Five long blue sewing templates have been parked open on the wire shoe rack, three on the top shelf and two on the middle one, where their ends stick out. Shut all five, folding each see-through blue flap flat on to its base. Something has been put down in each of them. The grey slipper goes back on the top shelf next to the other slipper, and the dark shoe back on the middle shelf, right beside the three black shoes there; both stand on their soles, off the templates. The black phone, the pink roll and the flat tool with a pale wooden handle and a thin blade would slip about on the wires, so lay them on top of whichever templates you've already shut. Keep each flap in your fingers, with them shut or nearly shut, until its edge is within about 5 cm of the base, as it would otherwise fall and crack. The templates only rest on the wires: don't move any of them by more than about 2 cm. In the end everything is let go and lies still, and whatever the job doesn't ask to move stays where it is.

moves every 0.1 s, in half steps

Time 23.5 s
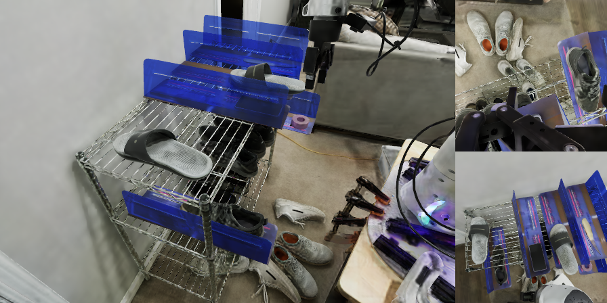C544 R559595404498596472440476423087e644487349

R484504503506492506488
R470508506509486513488
R439514514518472523464
R417522516524462532474
R409524516520464529468
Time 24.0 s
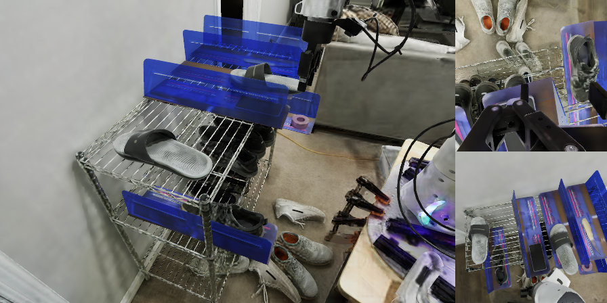C544 R551596407491598480453478414060e642487350

R411522514516470525478
R421518519509480517485
R426514521503488510495
R438508520502494506500
R447504518500496504500
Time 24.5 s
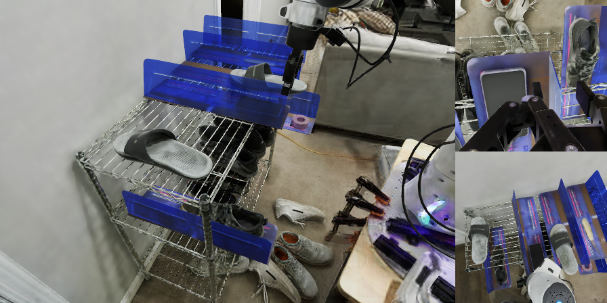C544 R540599410486598484463480409039e636487354

R459500513
R469498508
R478496504
R482494501
R482494501
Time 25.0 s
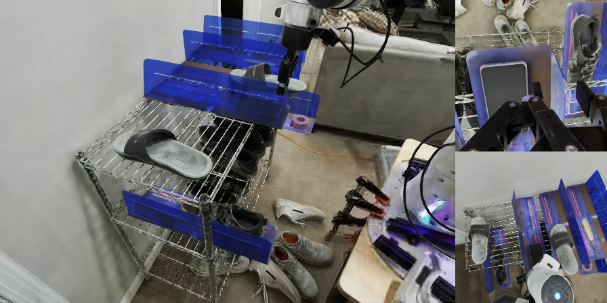C544 R537600411486598484463480409039e633487355

R482494501
R486496501
R490498501
R494500502
hold
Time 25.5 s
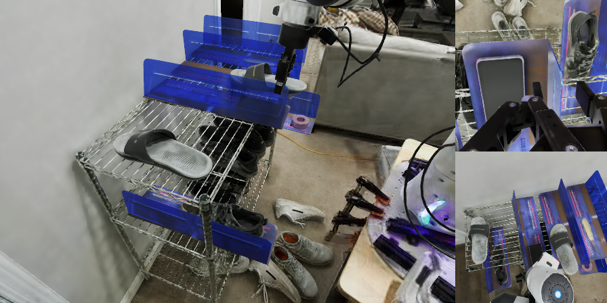C544 R535599411485597484465479409039e633487355

hold
hold
hold
hold
R504500498500500502480
R506500498500500502480
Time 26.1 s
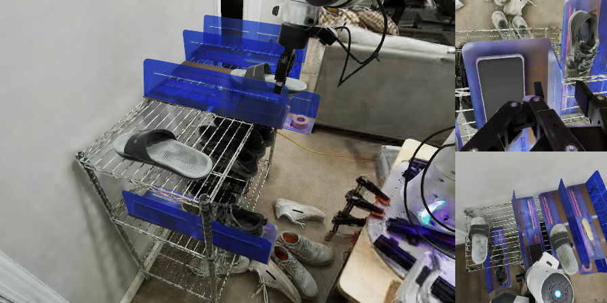C544 R535599411484597484465479409032e632487355

R506500494504500500473
R507500488508500497483
R505498480517500493492
R506498472525502490500
R506496468531504488500
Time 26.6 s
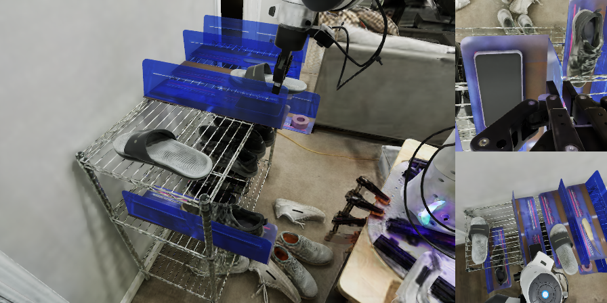C544 R533599409487599490466486407010e632487354

R508494464535506486500
R510494465535506488500
R512494467535506488500
R514496471535506488500
R516496477535506490500
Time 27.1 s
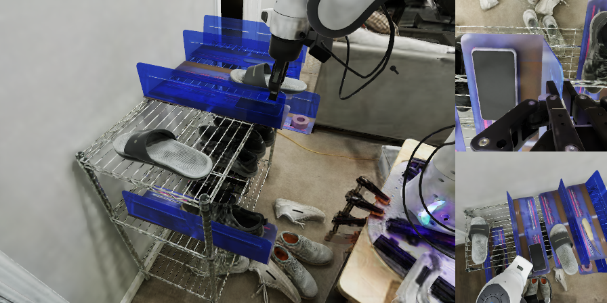C544 R530599402494600507466505406010e633487351

R517498487529506492500
R520496495522506494500
R522496506516506497500
R525496512512506499500
R525496516508506499500
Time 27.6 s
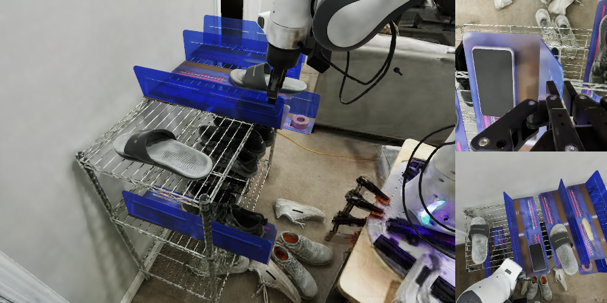C544 R529599398497598517467515407010e633487349

R525494516508506499500
R523494514508506499518
R523494512508506499518
R522496507506506498516
R516496503504504500506
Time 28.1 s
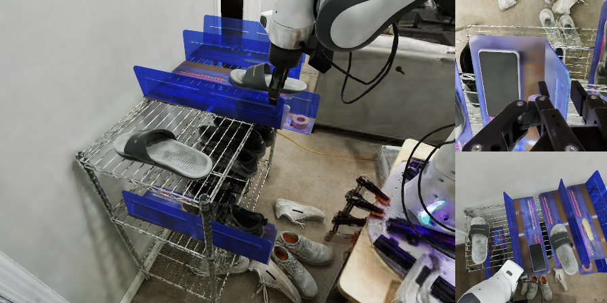C544 R531599400498598519465517408028e634487348

R512498503
R510498503
R508498503
R506498502
R504498502
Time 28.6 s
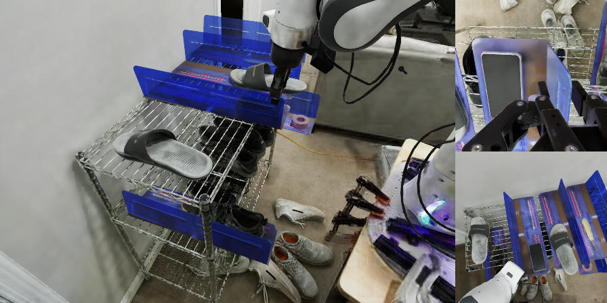C544 R532599400498598520464518408028e635487348

hold
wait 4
R500502502
R500500504496500502500
R501500508490500503500
R503500512486498505500
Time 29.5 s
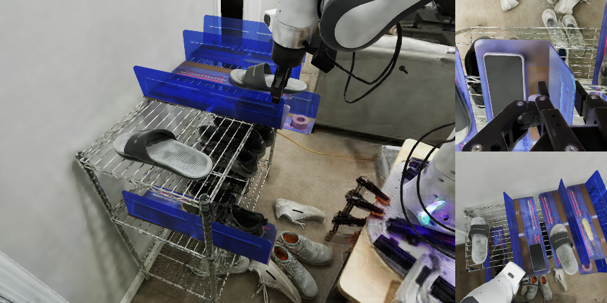C544 R533598401498598520463518409028e636487347

R505500514479498507500
R505500516477496508500
R503498516477496508500
R501498514479496509500
R497498508481494507500
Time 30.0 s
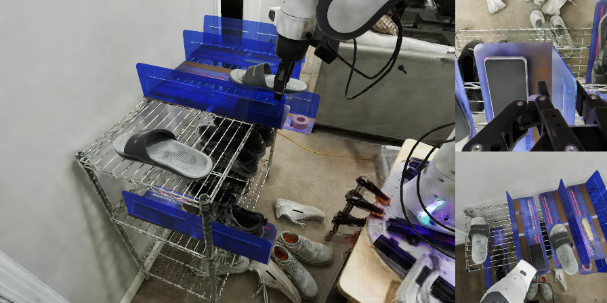C544 R535599404494599510462507408028e636487349

R494498502485494507500
R492498497488494505500
R490498495492494503500
R490498495492494503517
R490498495492496503517
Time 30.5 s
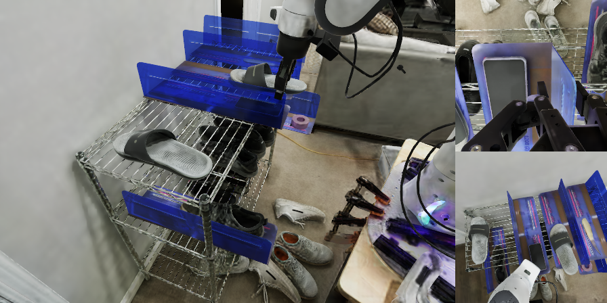C544 R535599405493600507462503407034e636487349

R492498497494496502515
R492498497496498502505
R492498497
R494500498
hold
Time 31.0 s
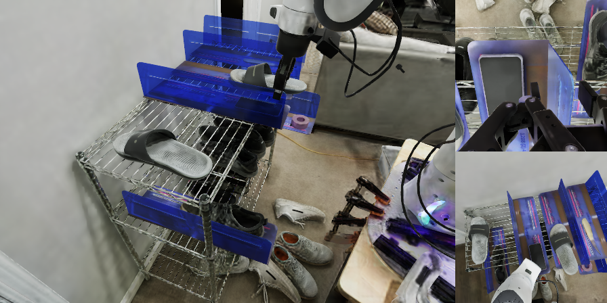C544 R534598405491599504464501407044e637487350

hold
hold
hold
hold
hold
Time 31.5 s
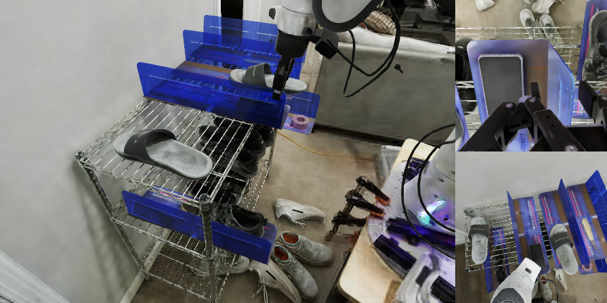C544 R534599405491600504464501407044e636487350

hold
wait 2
R500478500
R498460500
R493434520500516498500
R489414537500532498500
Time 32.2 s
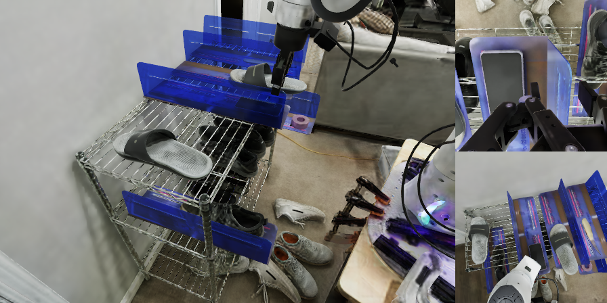C544 R532593406492600504461500408044e635487351

R489424575498560496506
R487442605498582494506
R485480633499594492520
R480512651499600490515
R477540665497602488527
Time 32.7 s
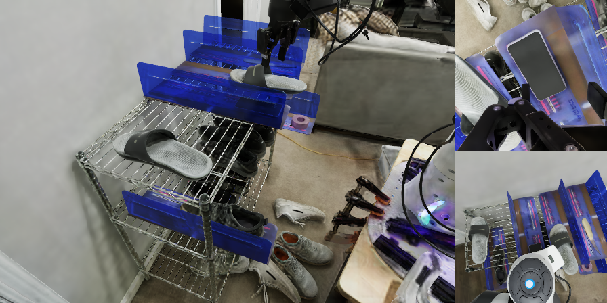C544 R530584424495600503421498438064e628488356

R474556673497604488518
R472566678497604486522
R472572680497604486515
R470572674497600488506
R470570670497598490500
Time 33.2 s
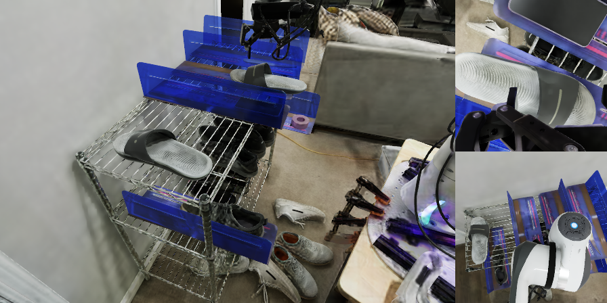C544 R527596455502600501400502497087e609495373

R473554634497580492500
R475540603498562494500
R478520561498540496500
R484506531500524498500
R491496513500514500500
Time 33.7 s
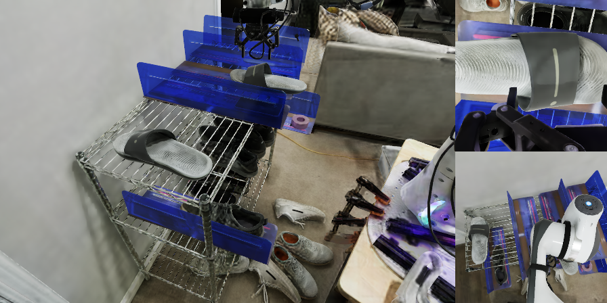C544 R524603470505600499404505526087e598505384

R497494508500510500500
R500494504498510500500
R502498502498508500500
R502500504500506500500
R502502504
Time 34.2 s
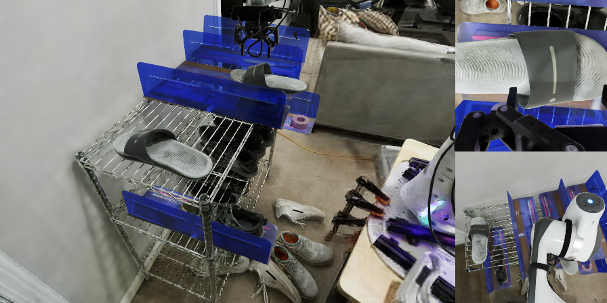C544 R524602470505600498405505529087e598505385

hold
hold
hold
hold
hold
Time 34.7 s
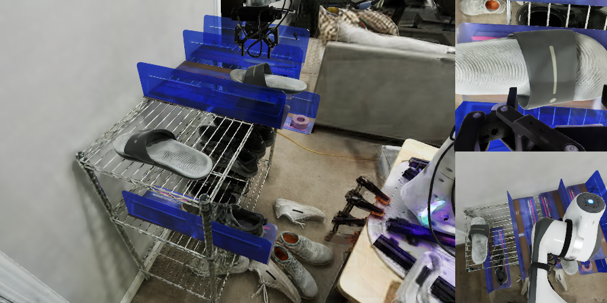C544 R524602470505600498405505530087e598506385

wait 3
R502512500500500498500
R502526500498500496500
R504548498498500494500
R504566498499500492500
R502570502498500494500
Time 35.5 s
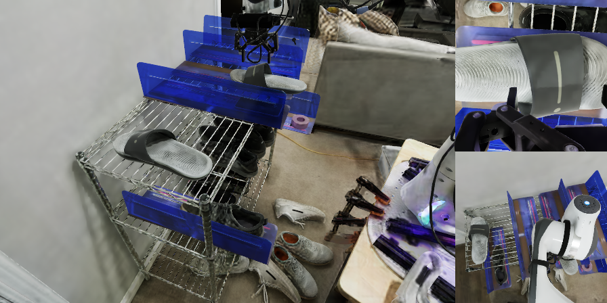C544 R525608469508600496405509530087e596507386

R500568504
R497550508
R495532508
R496516506
R496504504
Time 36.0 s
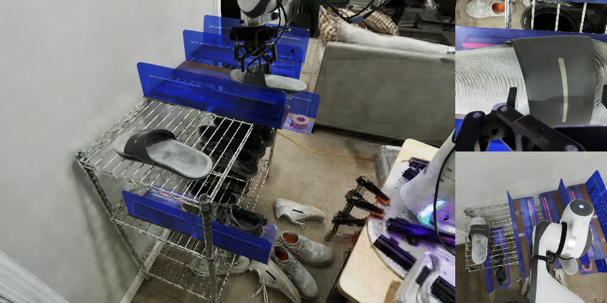C544 R525617469510599495405511530087e594510389

R496500504
R498500504
R498502504504500502460
R498502504504500502460
R500502502504500500460
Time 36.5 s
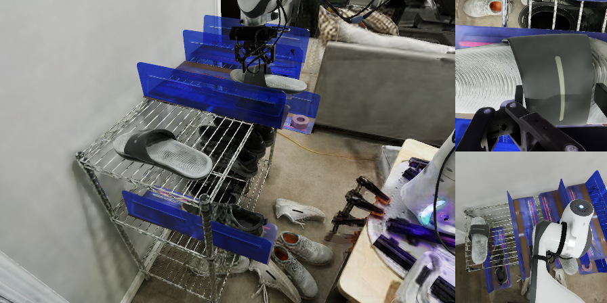C544 R524617470509600496405510530071e594510389

R502504498502500500460
R502492496502500500460
R502478496502500500460
R500454494502500500460
R501432492
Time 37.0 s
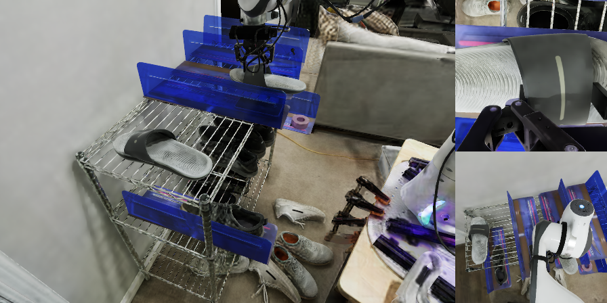C544 R524615470508600497405509530066e594510388

R501428490
R505432486
R509452487
R511468489498500494490
R511480491498500494490
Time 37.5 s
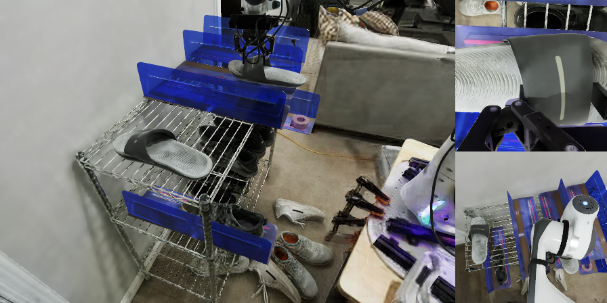C544 R523608470506600498405506531066e596507386

R511484491498500494490
R511484491498500494490
R511484491498498494490
R509484493498498494490
R506486496
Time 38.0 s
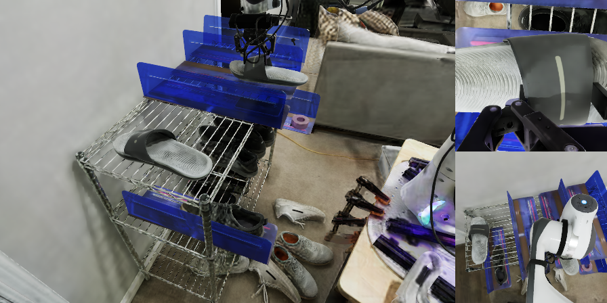C544 R524607469508600497405509530066e596507386

R504490500
R502496502
hold
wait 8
R491482491
R481460481
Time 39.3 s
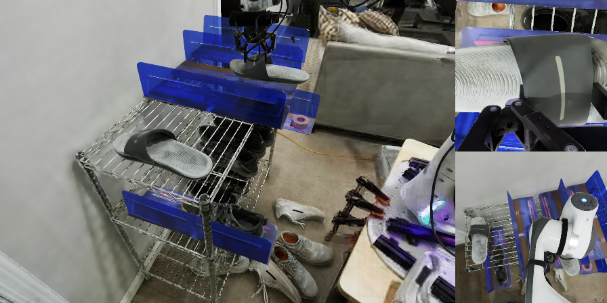C544 R524605468509600497405510530066e596507385

R463416459
R448380442
R439360428
R435356421
R430380409
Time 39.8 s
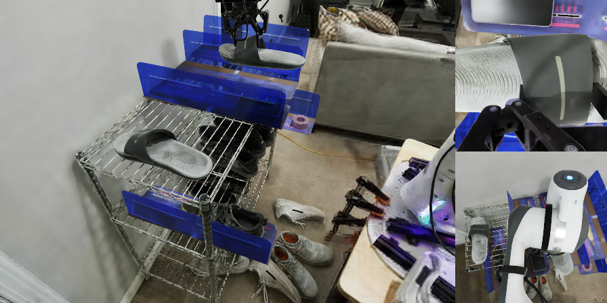C544 R513584457509600497405510529066e596504380

R427408403
R417446388
R412472378
R409488369
R407494365
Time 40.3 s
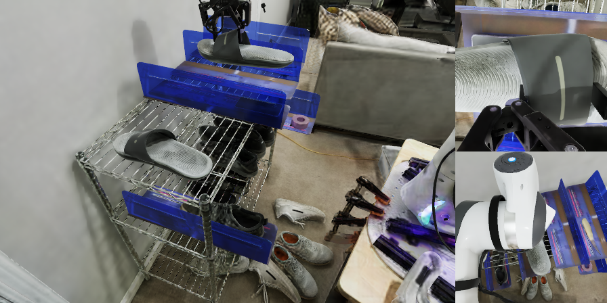C544 R497575434509600497405510529066e593504373

R405496365
R403496367
R402504375
R404510383
R410538408
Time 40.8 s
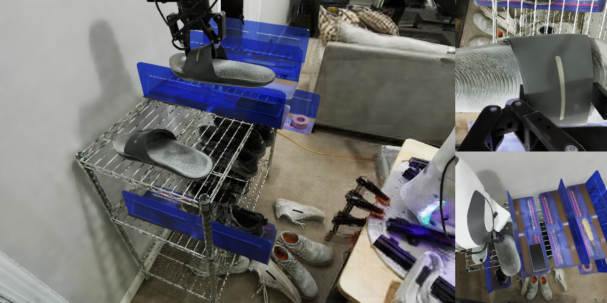C544 R480575407509600497405510529066e586507368

R416562432
R428600467
R434630495
R439644514
R443646518
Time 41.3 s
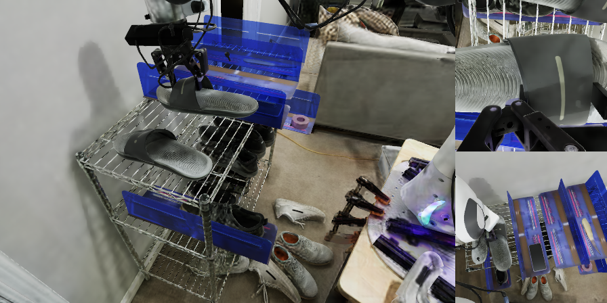C544 R471595400512599497405512529066e577516367

R453626515500502506490
R459604511497502508490
R469576508497502508490
R476556504497502508490
R480534503497502508490
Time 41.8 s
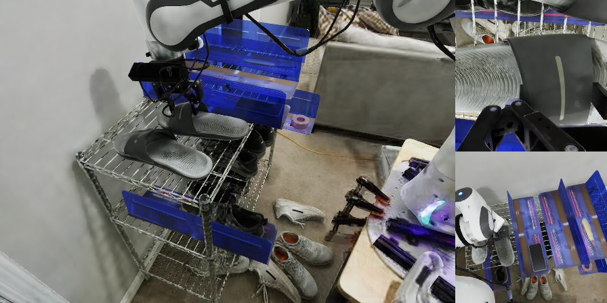C544 R467614402512599498405512529066e571523369

R484522501497502508490
R486510501497502508490
R486506501497502508490
R488504499497502508490
R488504499498502506490
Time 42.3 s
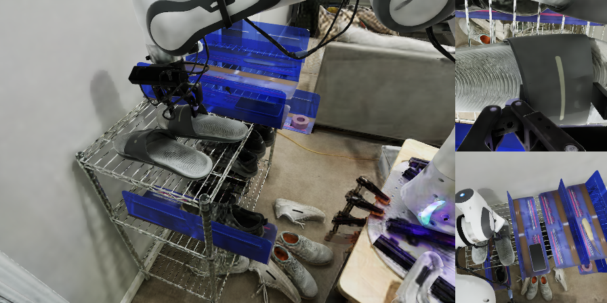C544 R466616402512599498405512529066e571524369

R490504499498502506521
R490506499498502506521
R490506499498502506521
R494506498496502504514
R500506496496502502505
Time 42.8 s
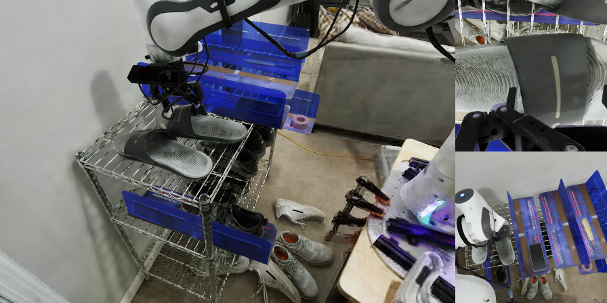C544 R465616403510600499405509530087e571524369

R500506494
R500504494
R500502496
hold
hold
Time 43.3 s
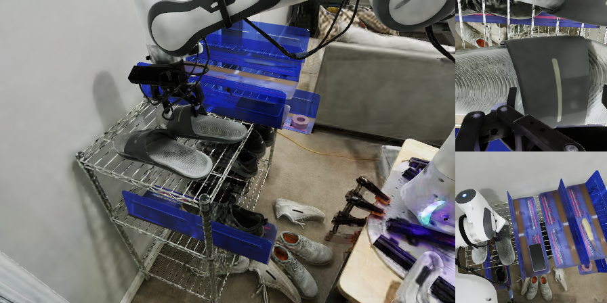C544 R465616402509600497405510530087e571524369

hold
R500476500
R500454500
R502410500
R508370503500496500500
R543362523500484496500
R575372545500470496500
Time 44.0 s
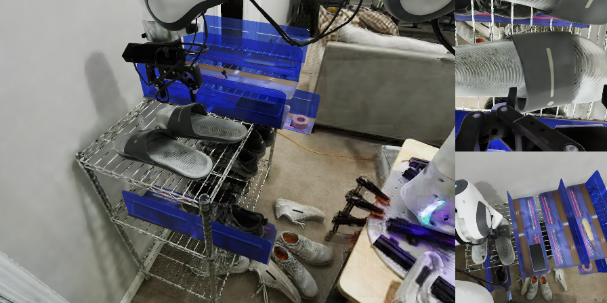C544 R465601404507600497404507528087e574520369

R615400574502452494500
R646426592505442492500
R667444602505436490489
R676452600507432490489
R674460600507430492480
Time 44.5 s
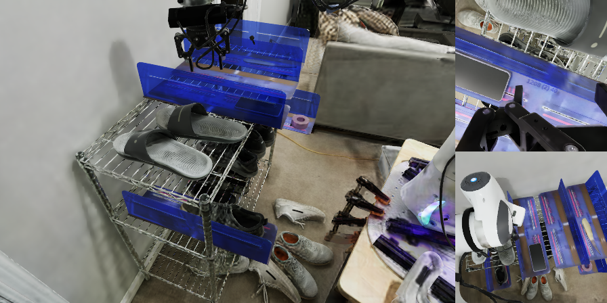C544 R487588422509600500401509495075e588506371

R674464598508430495489
R672470598508430495479
R672476598506430494489
R672482598506430494479
R670486600506430494488
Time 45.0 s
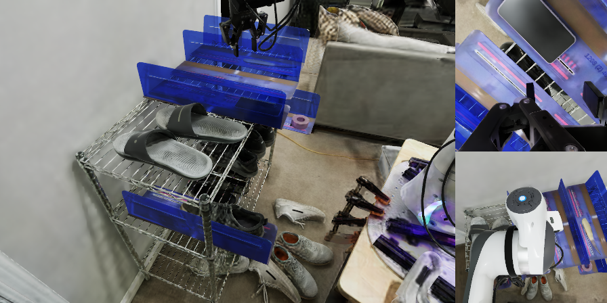C544 R515584442509599506411511456049e605496370

R665492602506428494483
R663496601506428496492
R659504601506428496493
R657508601506428494500
R653516601506428494500
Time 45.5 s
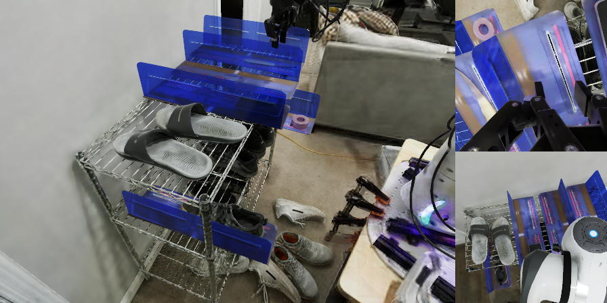C544 R543586462507599510436512424036e617491369

R650522599506428494500
R621534580506440494500
R592542562504454494500
R552550538504468496500
R524556524504480496500
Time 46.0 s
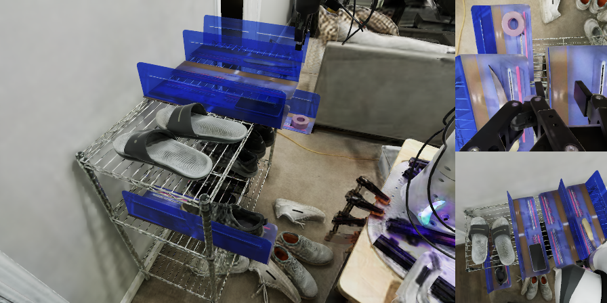C544 R563594475505599514459515410035e621491371

R509548519502486498500
R505540516502490498500
R505520518502492498500
R505506516502492498500
R505498516502492498500
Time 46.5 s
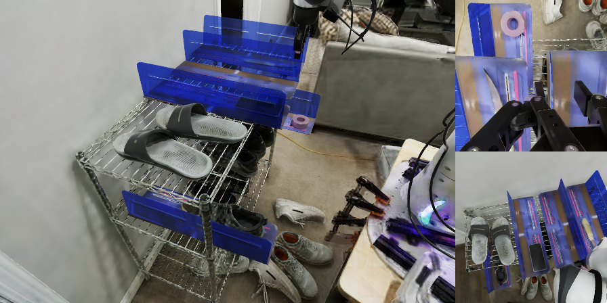C544 R563600476505599514461515409035e619492373

R505494514502492498500
R505494514502492498500
R505494514502494498500
R505494514
R503496510
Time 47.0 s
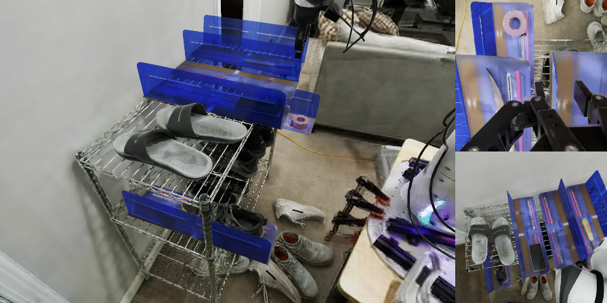C544 R564600477505599515463515408035e619492373

R499496508
R498496506
R496498504
hold
hold
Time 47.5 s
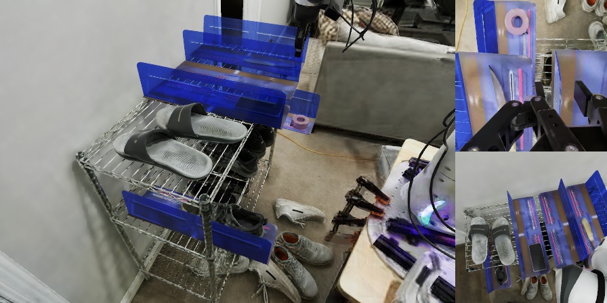C544 R563599477505599515464516408035e619492373

hold
hold
hold
hold
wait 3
R502498498498500500484
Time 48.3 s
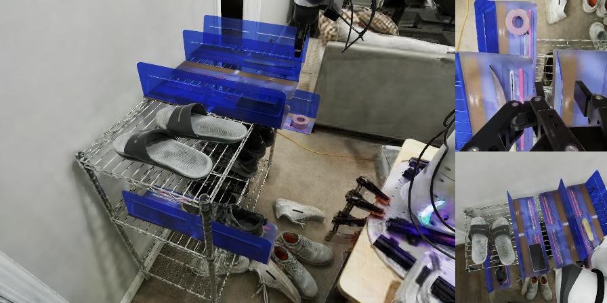C544 R563600478505599516464516408035e619492373

R504496498496502502484
R502496496498502500477
R501494492500500500487
R494498478508500497491
R488500465516500495500
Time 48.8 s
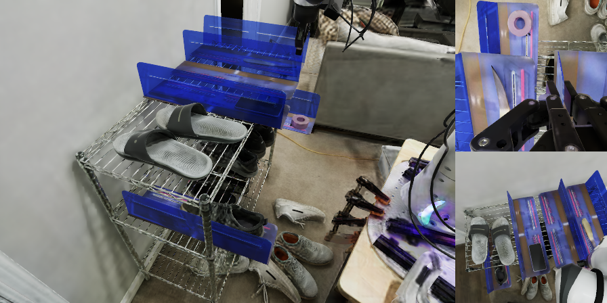C544 R563599478507598517465519408010e619492373

R483504449527502492500
R478508434535502492500
R479514424538500495500
R477518420540498497500
R481524423542496503500
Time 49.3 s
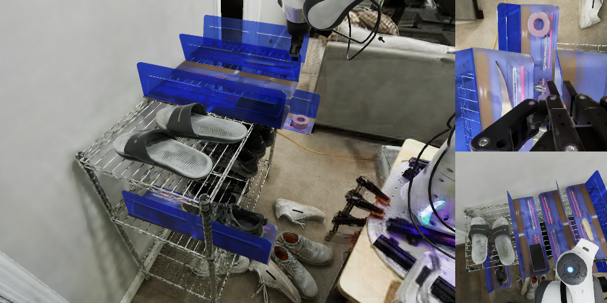C544 R559601471517590540468543416010e620490368

R481528425544492507500
R483532429541488511500
R485536429541484513500
R485536433537480513500
R486538437535476514500
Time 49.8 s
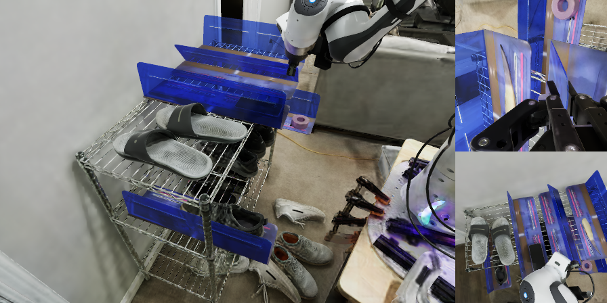C544 R555607463511574567475567430010e622489364

R484540439535472512500
R486542443533470510500
R486550445528470506500
R487558449524470502500
R489556451516474497500
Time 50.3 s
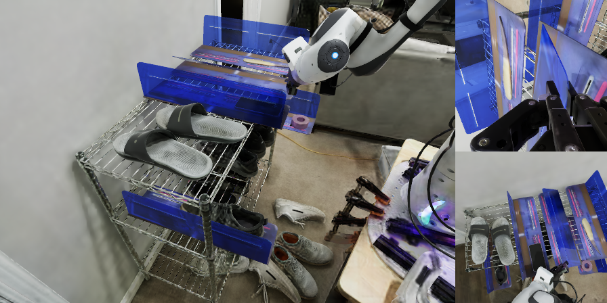C544 R552614456493557582486581443010e619490364

R491554449510478495500
R496538442504488496508
R499522434502494498508
R502510440500496500507
R510504447
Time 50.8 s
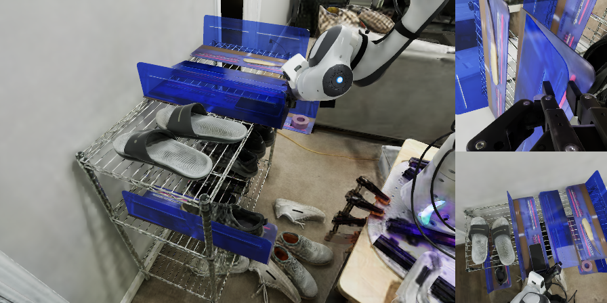C544 R549619450488554583492583445018e616491365

R517500459
R520498469
R520498473
R520500473
R520502473
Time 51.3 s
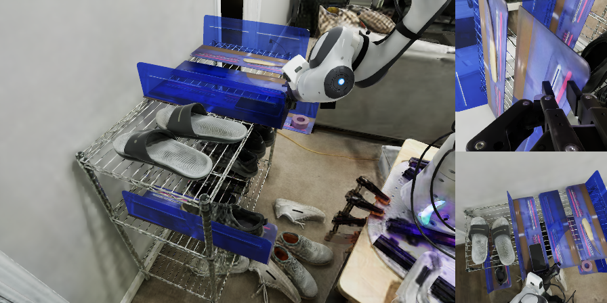C544 R548619448487554583493583445019e616490364

R520502473
R518500477
R513498485
R508498495
R504498500
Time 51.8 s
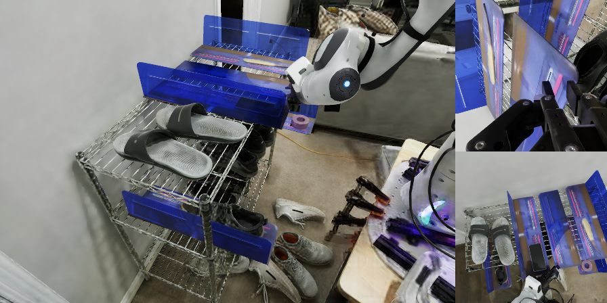C544 R551619444488554583492583445019e618490362

hold
R500502504
R500504504
R500504504
R498504504
R498504502
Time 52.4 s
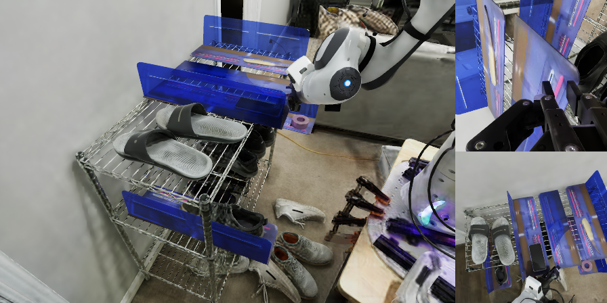C544 R551619445488554583491583445019e619489362

R496504502
R496504502
R496504502
R498484498
R500464496
R501448492482506499506
R499436488466510500506
R489442485452512503516
